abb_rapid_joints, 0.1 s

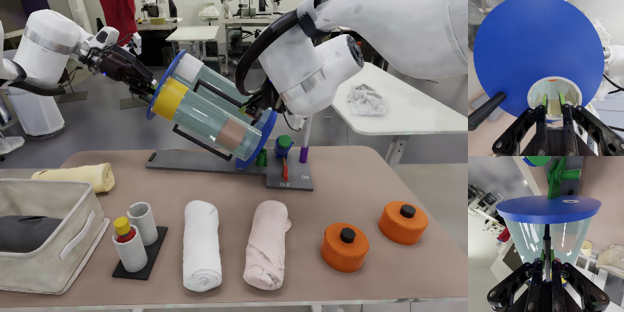R joints 21 2 11 -120 69 168 71, 617 -67 249, 56 59 -59, -83 36 -43, 15. L joints -5 22 7 -84 -60 91 48, 643 182 293, -10 -85 -52, -54 -39 75, 30. Camera -94 -39 568, 82 1 -57, 0 -100 -2
T_ROB_R: MoveAbsJ [20.6,2.1,10.8,-120.0,68.8,167.9,70.8], vmax, fine, tool0;
T_ROB_R: g_MoveTo 15.3;
T_ROB_L: MoveAbsJ [-4.7,21.6,6.7,-83.8,-60.1,91.4,48.0], vmax, fine, tool0;
T_ROB_L: g_MoveTo 29.7;

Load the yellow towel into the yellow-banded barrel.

T_ROB_R: g_MoveTo 0.2;
T_ROB_L: MoveAbsJ [-4.3,21.6,6.8,-83.5,-60.0,90.8,47.9], vmax, fine, tool0;
